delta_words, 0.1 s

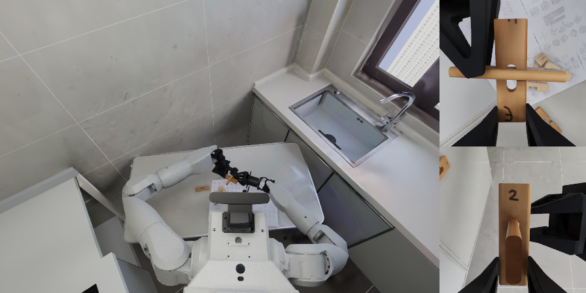R 62 1272 632, -94 0 34, 0 -100 1, 27. L 2 1265 633, 23 96 -14, -53 0 -84, 27. Camera 1445, -2 83 55, 100 2 0

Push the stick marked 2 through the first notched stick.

R right 5 up 1 tipaway 0 close 27 L left 17 down 1 away 12 tipaway 1 ccw 2 tipleft 1 close 27
